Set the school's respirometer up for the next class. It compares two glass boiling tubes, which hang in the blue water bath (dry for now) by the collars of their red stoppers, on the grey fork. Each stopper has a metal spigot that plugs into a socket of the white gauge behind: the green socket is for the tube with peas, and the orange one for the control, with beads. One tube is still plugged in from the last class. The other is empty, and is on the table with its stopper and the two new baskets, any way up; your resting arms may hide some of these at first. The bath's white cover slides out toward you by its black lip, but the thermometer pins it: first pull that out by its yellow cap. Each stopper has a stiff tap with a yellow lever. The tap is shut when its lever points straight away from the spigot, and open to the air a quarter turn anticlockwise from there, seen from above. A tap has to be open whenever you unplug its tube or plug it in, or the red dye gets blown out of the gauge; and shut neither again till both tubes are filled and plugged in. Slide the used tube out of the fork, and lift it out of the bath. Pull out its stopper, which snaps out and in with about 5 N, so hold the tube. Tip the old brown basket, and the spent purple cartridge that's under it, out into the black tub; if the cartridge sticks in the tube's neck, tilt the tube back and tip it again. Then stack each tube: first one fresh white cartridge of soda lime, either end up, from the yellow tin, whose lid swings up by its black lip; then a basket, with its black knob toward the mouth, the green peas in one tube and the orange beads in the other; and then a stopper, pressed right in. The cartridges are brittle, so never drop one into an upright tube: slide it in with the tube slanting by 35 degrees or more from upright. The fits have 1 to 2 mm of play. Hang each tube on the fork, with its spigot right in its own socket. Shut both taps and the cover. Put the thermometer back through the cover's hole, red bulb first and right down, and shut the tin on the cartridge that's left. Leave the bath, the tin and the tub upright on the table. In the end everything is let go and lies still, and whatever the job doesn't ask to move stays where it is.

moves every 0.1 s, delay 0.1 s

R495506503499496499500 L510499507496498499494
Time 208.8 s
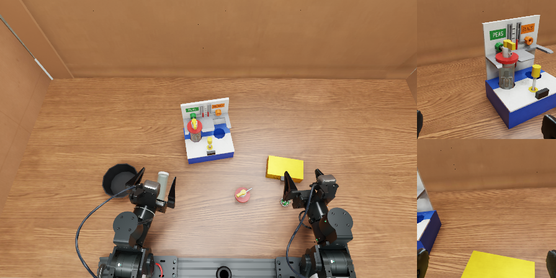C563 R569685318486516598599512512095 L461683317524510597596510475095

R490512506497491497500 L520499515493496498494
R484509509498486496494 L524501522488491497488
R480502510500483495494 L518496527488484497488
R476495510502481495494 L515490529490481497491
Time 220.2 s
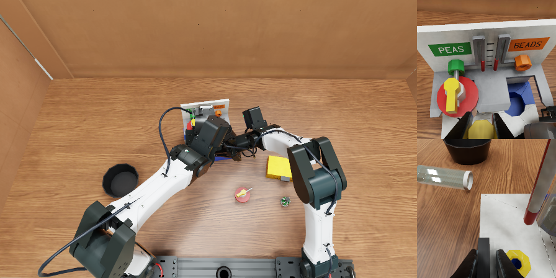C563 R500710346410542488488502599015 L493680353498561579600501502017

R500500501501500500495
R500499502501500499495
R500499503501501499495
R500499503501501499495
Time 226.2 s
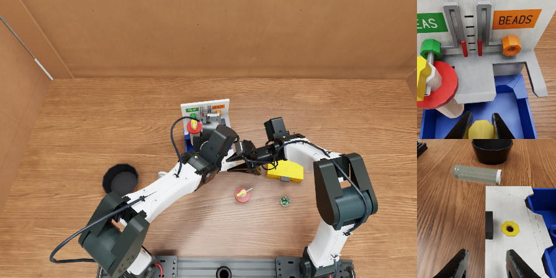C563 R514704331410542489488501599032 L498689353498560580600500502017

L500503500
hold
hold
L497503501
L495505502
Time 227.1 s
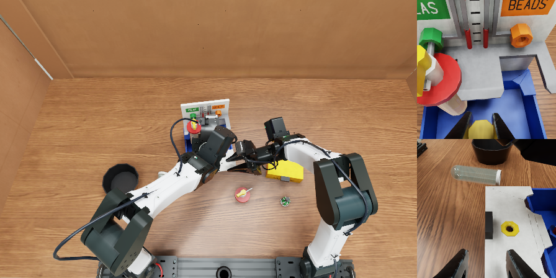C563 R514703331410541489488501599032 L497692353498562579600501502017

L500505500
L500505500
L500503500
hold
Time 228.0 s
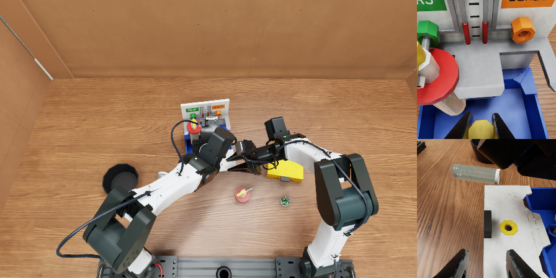C563 R515703332410543490489500599032 L497695353498561579600500503017

R527514490500512479506 L499517501
R526516489501512476506 L499515501
R523517488502512475500 L499512501
R524520489502513474506 L499505501500500501527
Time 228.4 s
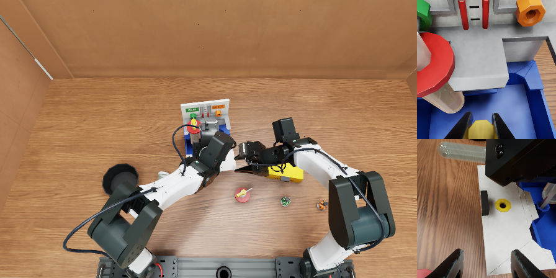C563 R522701331419559503499494600040 L497700353498561579600500502017

R526522489502514473500 L499502501500500501527
R526523490502515473506 L499497500501500500515
R527523491502516473500 L500494499
R527523492502516474505 L502487493
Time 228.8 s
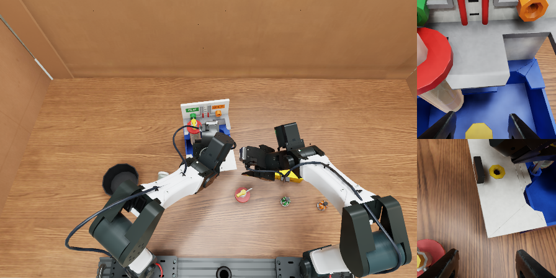C563 R528702329437575517510486598047 L497701353498561579600500502042

R527522492502515474500 L504479487503500499500
R526522491502515475505 L503464484504500497500
R526522492502515475500 L503451483506500496500
R526521492503515476505 L490449490505499496494
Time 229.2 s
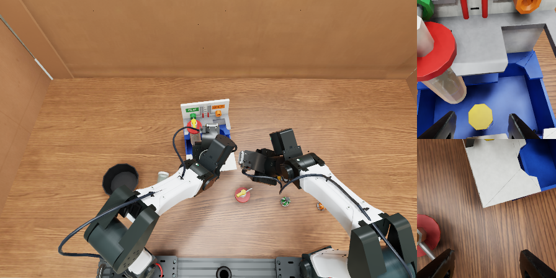C563 R534703328458586529518476595054 L497698349498563578600502501042

R526520493503515476500 L481450498504499496494
R522518493502512481500 L484459503504500496493
R522519493501512481500 L481460510504502496488
R522522491501512480500 L478460511502504497488
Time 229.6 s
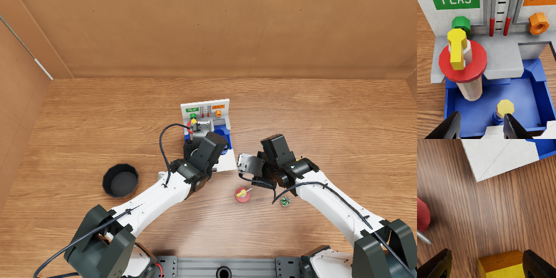C563 R538704328478590537524468592058 L490689347497563578600501503032

R520521491501510482500 L479462510502505498489
R523521491501512480506 L480460512503506498488
R525522491502513477506 L479462513502507498488
R523517494505514475507 L484470516501507499491
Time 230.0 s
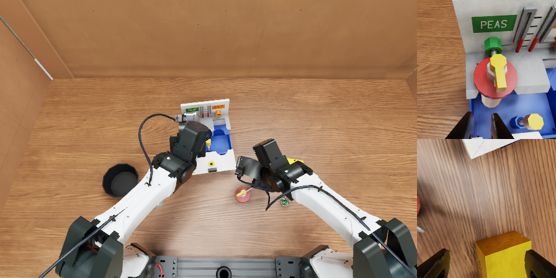C563 R542705327495591542526461588062 L480684350497565576600502502013

R523513498507516474500 L493476517502507498493
R526511498509517473506 L503487510501507499495
R526508500510517472500 L505499503499505500500
R525505502512517473505 L506498501500504500500
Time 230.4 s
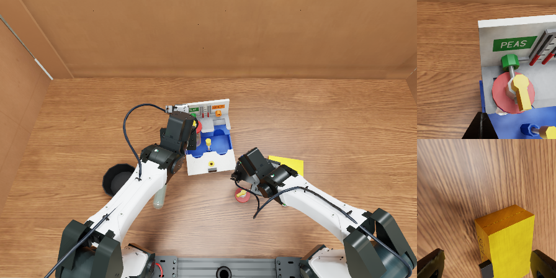C563 R546708324521587545526451583070 L476682353500567575600501499000

R524503503513516473500 L504495501
R524501504514515474506 L503494501
R524501504514515474500 L503494501
R522502506512512480500 L503494501
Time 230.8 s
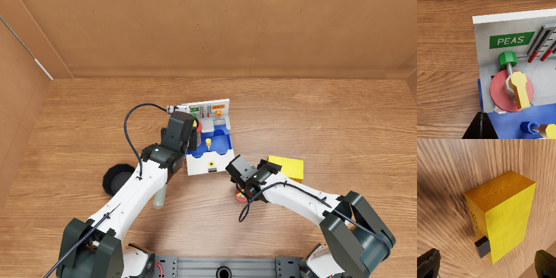C563 R553710323548575545523440576077 L476682353501567574600502497000

R518502507511508486500 L503494501
R515501506508505490500 L502494501
R514504504505503491500 L502494501
R515507503503503491500 L502494502
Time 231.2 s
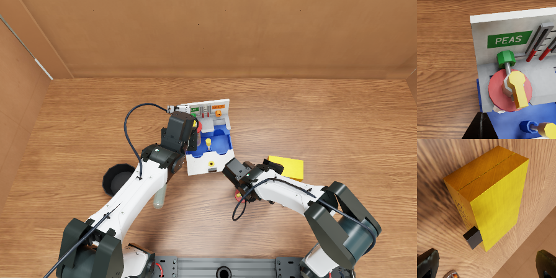C563 R557710324560566546522432569078 L477682353502567574600502496000

R515508501502503492500 L501494502
R513508503501502493500 L501494502
R512508505501501493500 L501494502
R510508503500500493500 L501494502
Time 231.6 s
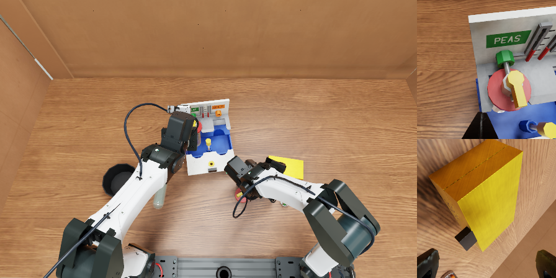C563 R559710326562564545524430567078 L477682353502567574600502496000

R509508500499499492500 L500495501
R508508498499499492500 L500497500
R508508498499499492500
R508508498498499492500
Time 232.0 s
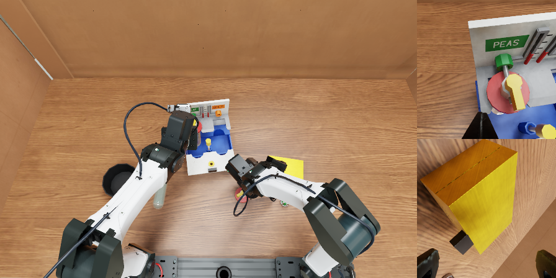C563 R559710327562564546525429566078 L477682354502567574600501496000

R508508498498499493500
R507507497498499494500
R506504497499500496500
R504502498
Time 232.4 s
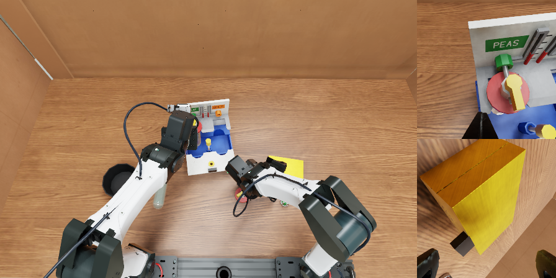C563 R560711327564562545521429567078 L477681354502567575600501496000

R502501499
hold
hold
hold
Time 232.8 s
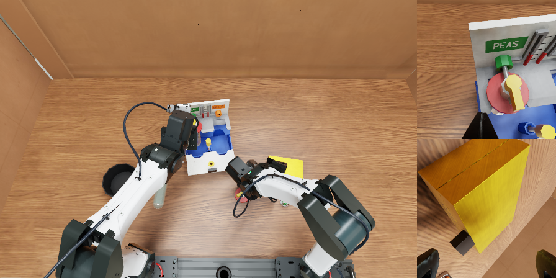C563 R561711326565561545520429567078 L477681353502566575600501496000

R504505502 L504505501
R508509506 L507510501499500500500
R510510507 L507513504
R509509506 L507517504
R507507505498498498500 L506519505497499501500
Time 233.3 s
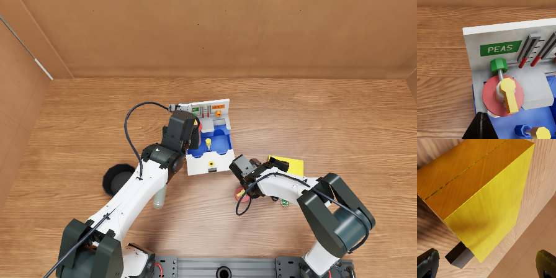C563 R564714328565561545522428566078 L479681354504565576600501495000

R506507504499498498500 L505519504497499501500
R505506503 L504517504
R505505503 L503515506
R505504504 L503515507
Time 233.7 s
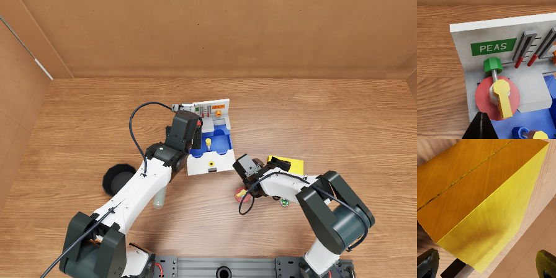C563 R566716330566560546520428566078 L480683355504566575600501494000

R505503504 L503513508499498500500
R503502502 L502510506
L501509504
L500510502
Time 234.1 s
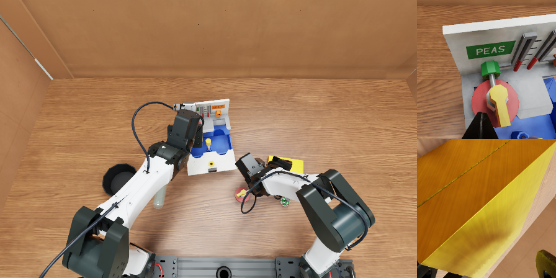C563 R567717331566560545520428566078 L481684357504565576600500494000

L500510502
L500510502
L500510502
L500509501
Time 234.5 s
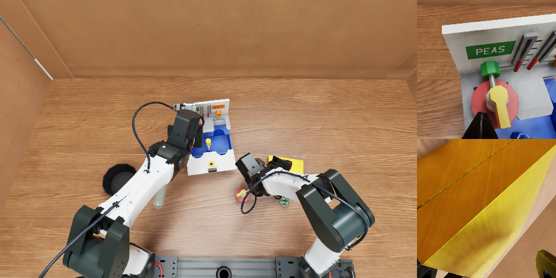C563 R567718331566560546519428567078 L481685357504566575600500495000

L500505500
L500503500
hold
L500502499
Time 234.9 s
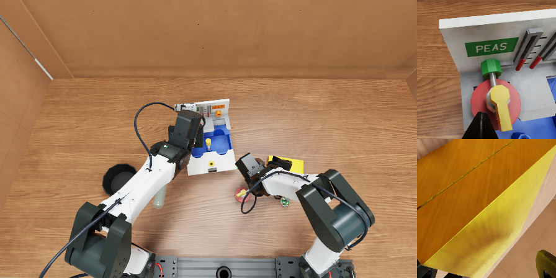C563 R567718331566560546519428567078 L481686358503566575600500496000

L500502499
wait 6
R497490504502500502500 L502503499499500501500
R493480508504499503500 L504504498498500501500
R494470509503499504500 L508503499
R494460511504500505500 L511500500
R494453517505500505500 L513496505
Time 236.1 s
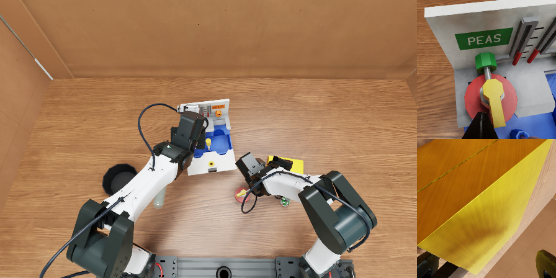C563 R568715330566560545518429568078 L483688357502568574600502495000

R495451520506500505500 L514493508
R496454526505500505500 L513492511502500498500
R498456529505500504500 L512492512
R499462533503499503500 L510491512
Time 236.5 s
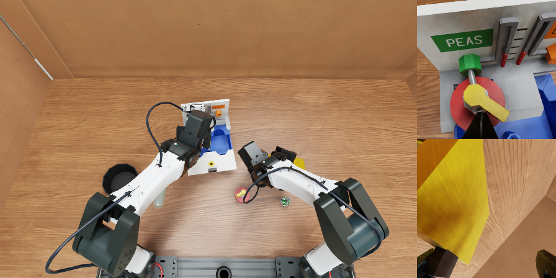C563 R568704335566560545519429568078 L487689358502568573600502496000

R500465535503499503500 L508491512
R500471536503499503500 L505491509
R499480533502499502500 L503492507
R498487528 L502493505
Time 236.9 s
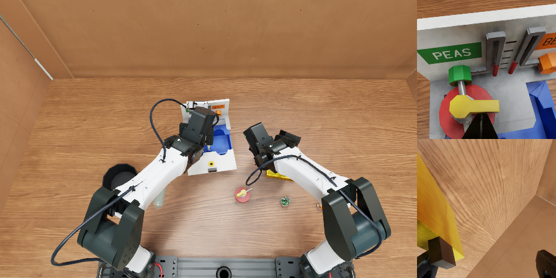C563 R570696344566560546520427566078 L489688361502568574600502495000

R497489522501498502500 L502493504
R497491520501498503500 L502493504
R498493518501498502500 L502493504
R498494518 L502493503
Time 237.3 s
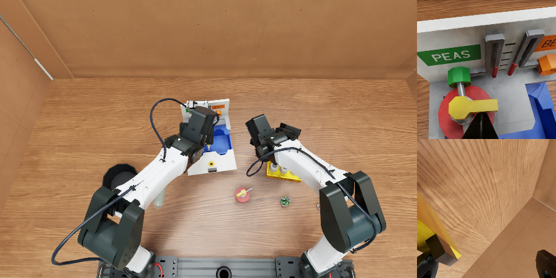C563 R571695349566560545519428567078 L489688361502568574600502495000

R498495516 L501495502
R498494516 L500498501
R497494514502500503500 L500498501
R498496512501500502500
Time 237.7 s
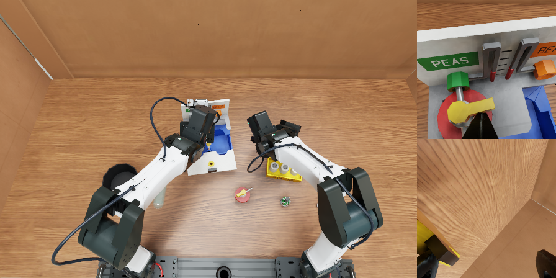C563 R571695352566559546518428567078 L489687362503567574600501495000

R498498510
R498497508
R498497507
R498497506
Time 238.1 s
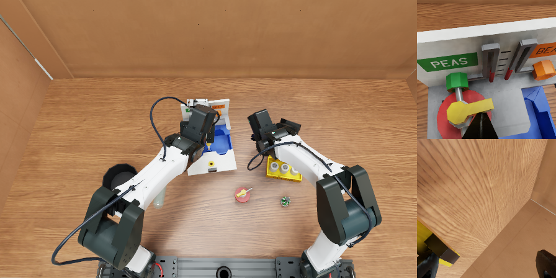C563 R572696354567559545518428567078 L490687362503567574600501495000

R498497506
R497497506
R497497506
R497497505
R497497504
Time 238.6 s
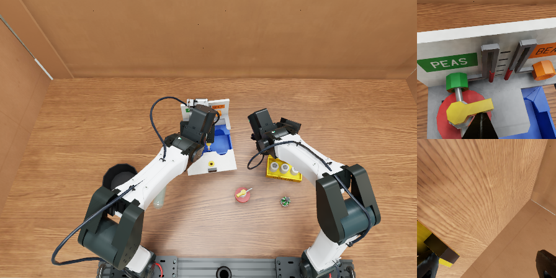C563 R572696355566559545518428567078 L490687362503567574600501495000

R498497503
R499498501
hold
hold
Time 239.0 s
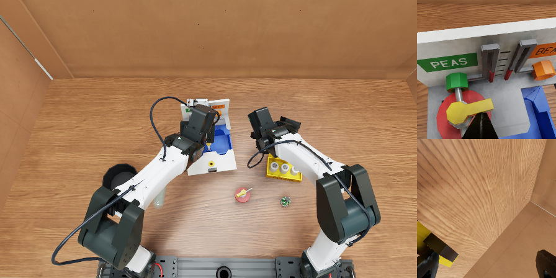C563 R571695355565560546519428567078 L490687362503567574600501495000

hold
R492490495 L498493491501500500500
R483480490501499500500 L497487482502501501500
R483478490 L489488473506503499509
R484479492503500501500 L481493466510505498509
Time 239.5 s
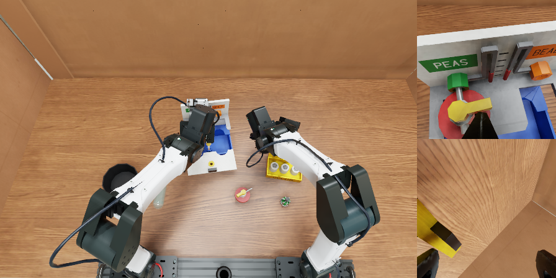C563 R569694354566561544518431570078 L490684360504565576600499495001

R493482494504501501500 L477513463512509499517
R496484498506501502500 L479529464513513501512
R498487498505501501500 L481545470512515503517
R498487498505501501500 L485554474510517505512
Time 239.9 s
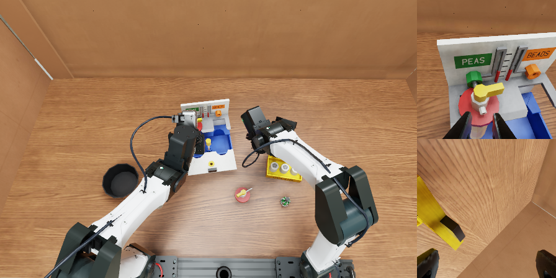C563 R567692353565562544518431570078 L485679354513547587599493489018

R498487498505501501500 L489552478509518505516
R498487498504500500500 L493549479509518505511
R498488498504500500500 L496548480509519505517
R500491499 L496548479509519504512
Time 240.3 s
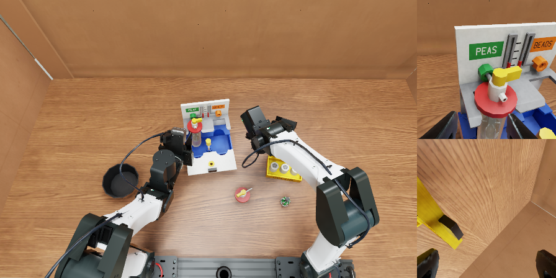C563 R566690353565562545519430568078 L478687352525521595597495476043

R501496499 L501544486506517505511
L507538491501514505506
L510527495500512504500
L507516496501509503500
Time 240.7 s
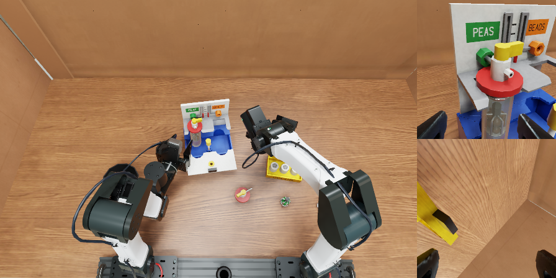C563 R566688352565560546519428567078 L477695352536509593593500464057

L506512498500506502500
L507510498498504501500
L507511498497503501500
L507511498497503501500
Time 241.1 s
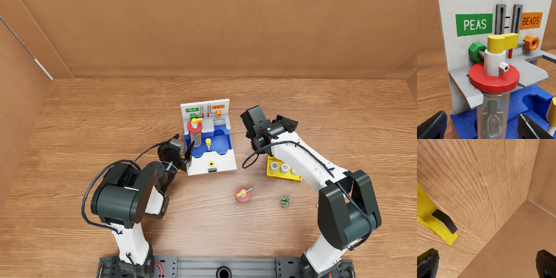C563 R566688352565560546519428567078 L478697354540507592592501460057

L507513498496502501500
L507511496497502501500
L505509494497502501500
L502509493497502501500
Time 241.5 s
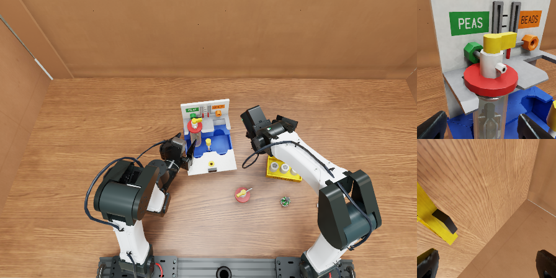C563 R566688352565560546519428567078 L480698355541507591591501459057

L502508493497502501500
L502508493497502501500
L501508493497501501500
L501508494497501501500
L501508494497501501500
L501507494
L501505495
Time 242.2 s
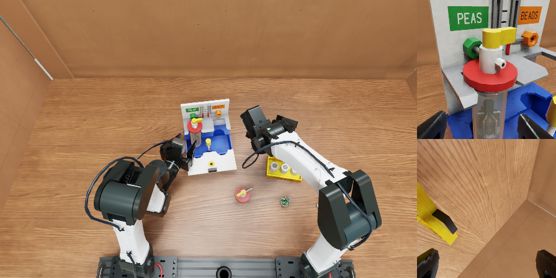C563 R566688352565560546519428567078 L480699354541509591591501459057

L501503497
L501501498
hold
hold
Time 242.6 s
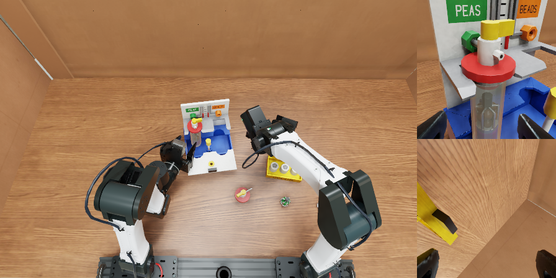C563 R566688352565560546519428567078 L480700353541510591591500459057

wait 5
L502502505
L505505509499500499500
L508507517
L509503525
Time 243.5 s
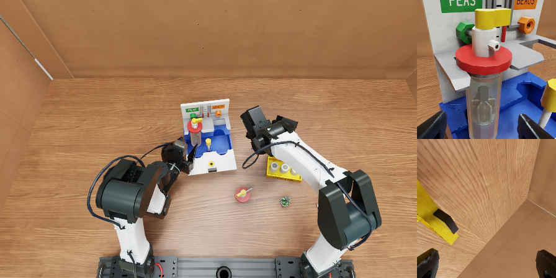C563 R567688352565560546519428567078 L481702354542512590590500457057

L506501522
L505501520
L503501519
L503502519
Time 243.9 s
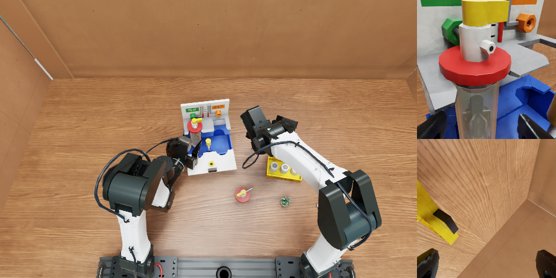C563 R567688352565560546519428567078 L485704358544512589590500455057

L502501517
L500500514
L500499514
L500499514
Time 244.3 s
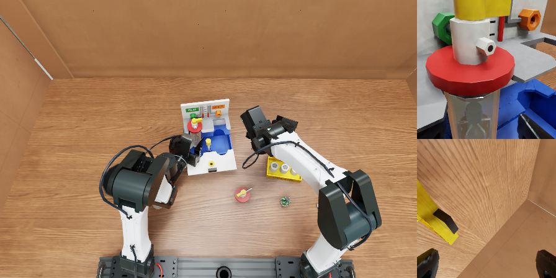C563 R567688352565560546519428567078 L486705361544512589589500455057

L501499515501498499500
L500499514
L500498512502498499500
L499498511502498499500
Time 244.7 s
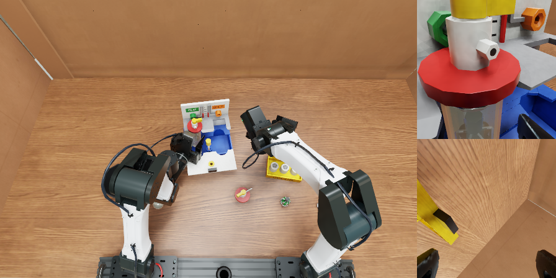C563 R567688352565560546519428567078 L487706363544511589589500455057

L499497509501498499500
L499495509502498499500
L499494508502497499500
L499494508502498499500
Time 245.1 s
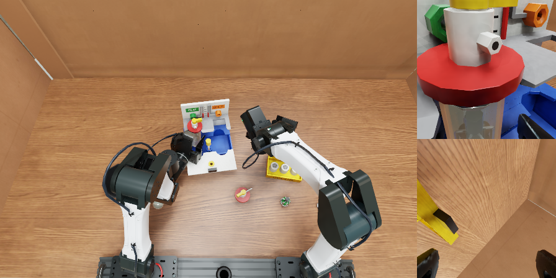C563 R567688352565560546519428567078 L487707364544512589590500455057

L498497506
L498499504
L498500502
L498501502
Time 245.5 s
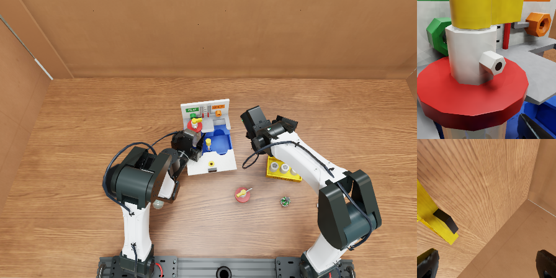C563 R567688352565560546519428567078 L487705366543510590590501456057

L498500501
hold
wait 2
R497503494496497504500 L501501500500500500492
R494507488492494507500 L501500500500500500492
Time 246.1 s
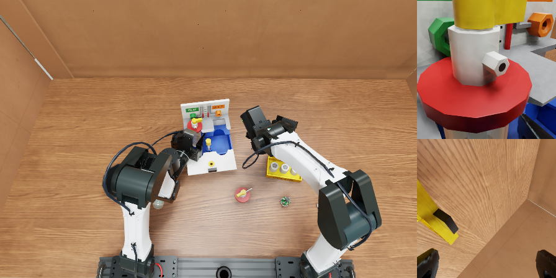C563 R566689352565560546519428567078 L487705366543510590590501457055

R490498488491491514500 L500500500500500500484
R488488490492490519500 L499500500500500500484
R483483491493488522500 L500500499500500500484
R480482493494488523500 L502500498500501500489
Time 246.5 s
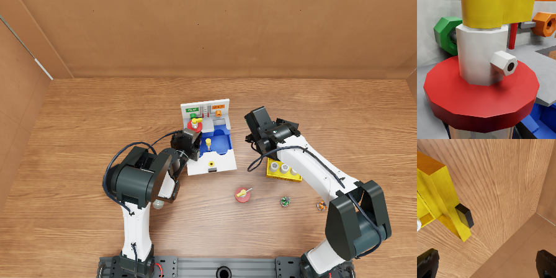C563 R564687348553571546522436574078 L487705366542510590591501458039

R476483492493486524500 L501497494500501500492
R473482492493485525500 L500493489501501499492
R473480492493485525500 L499493485
R472479492494485525500 L499493482
